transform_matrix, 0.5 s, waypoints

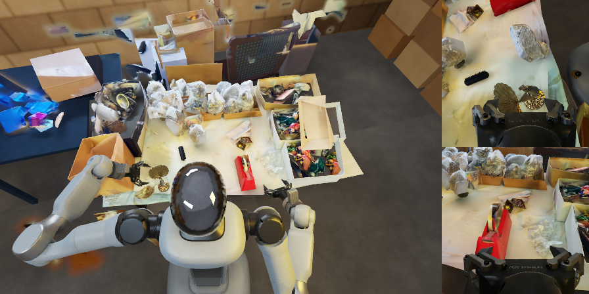R 302 -345 180, 78 21 -58, 27 -96 2, 102. L 348 306 178, 26 -51 -82, -95 -1 -30, 83. Camera -199 -39 1368, 52 -3 -86, -2 -100 2
right matrix: 0.557 0.273 0.784 0.302 0.176 -0.962 0.209 -0.345 0.811 0.022 -0.584 0.180; gripper: 0.102
left matrix: -0.148 -0.955 0.258 0.348 -0.858 -0.006 -0.513 0.306 0.491 -0.298 -0.818 0.178; gripper: 0.083

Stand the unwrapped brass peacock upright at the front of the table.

left matrix: -0.554 -0.832 0.010 0.365 -0.770 0.508 -0.386 0.294 0.316 -0.221 -0.923 0.171; gripper: 0.073
